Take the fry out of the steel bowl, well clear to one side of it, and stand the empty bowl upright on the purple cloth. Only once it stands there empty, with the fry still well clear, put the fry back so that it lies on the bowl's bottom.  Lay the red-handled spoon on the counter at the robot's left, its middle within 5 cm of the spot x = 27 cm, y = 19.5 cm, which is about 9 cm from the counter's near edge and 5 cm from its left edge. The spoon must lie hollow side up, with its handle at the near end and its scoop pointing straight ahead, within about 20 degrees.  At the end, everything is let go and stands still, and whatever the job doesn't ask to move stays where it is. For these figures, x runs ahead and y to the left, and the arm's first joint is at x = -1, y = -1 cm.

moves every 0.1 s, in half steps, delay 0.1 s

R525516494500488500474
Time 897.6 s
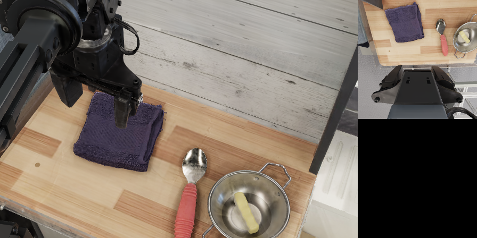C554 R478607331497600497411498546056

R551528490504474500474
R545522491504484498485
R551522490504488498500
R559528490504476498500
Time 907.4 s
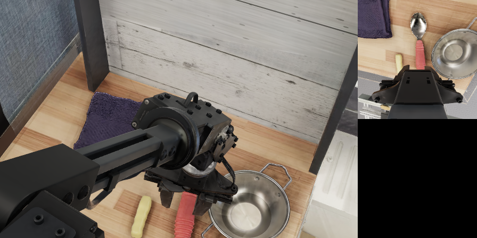C554 R501637319485599504404485524030

R577490494507508519500
R551494492503508512500
R551494492503508512500
R563490493505506516500
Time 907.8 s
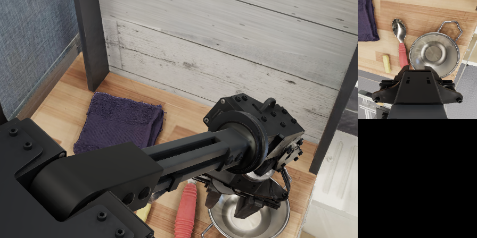C554 R513635318476597507407475525030

R573490491505508516500
R549496490503508512500
R541498493503506510500
R540496495503502510500
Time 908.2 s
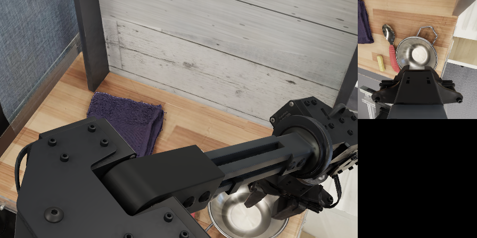C554 R523633317468594509410466527030

R540498497505504510500
R534498495503504508500
R528498496504504506500
R518498497504502506500
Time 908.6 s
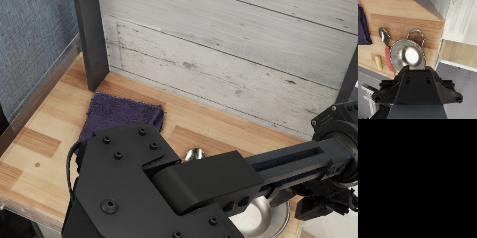C554 R530633317463592511412461528030

R510504499
R506510498
R504512500502502504500
R508512501
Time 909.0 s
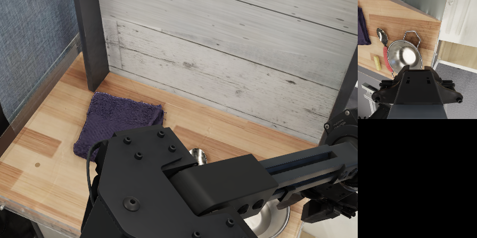C554 R531634317460591511413459528030

R506512502504502504500
R506506500
R504500500
R504498500
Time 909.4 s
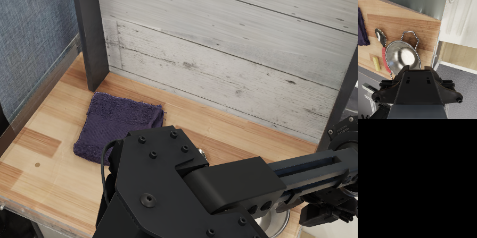C554 R531636317458590511414457528030

R506498500
R504498500
R504498500
R504498500
hold
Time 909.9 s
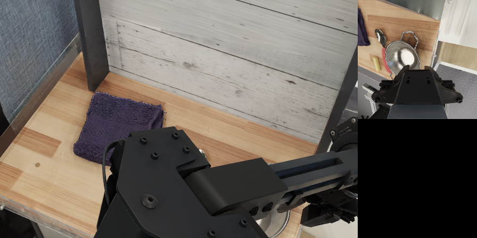C554 R532636317458590512415456528030

hold
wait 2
R496514502
R492524503
R490528503
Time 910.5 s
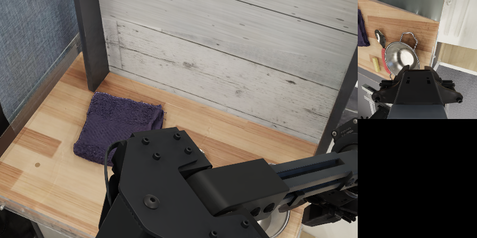C554 R533637317459590513414457528030

R488526503
R488520501
R490516501
R488518503
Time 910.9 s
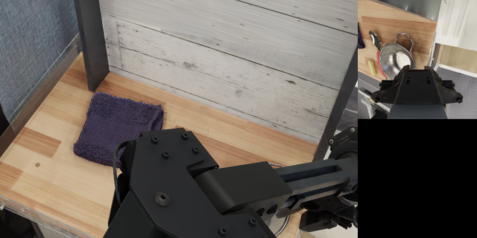C554 R532641317459590514414457529030

R486518503
R486520503
R488520501
R488518501498498502470
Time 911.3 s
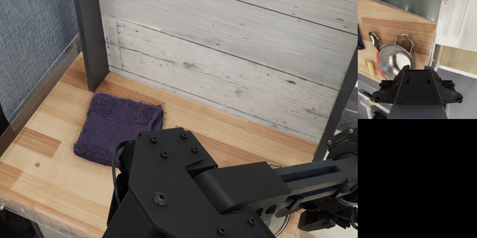C554 R532641317460590515414457529030

R488516501498498502470
R484514501498498504484
R490508499
R492508499
